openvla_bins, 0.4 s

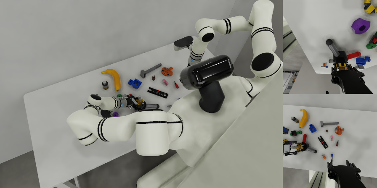R 245 -84 1075, -3 51 86, 87 -41 28, 61. L -13 45 1114, 60 1 80, -59 -68 44, 49. Camera 1035, 0 -56 -83

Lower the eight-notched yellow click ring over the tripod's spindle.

128 128 128 128 128 128 255 128 130 131 128 128 128 24
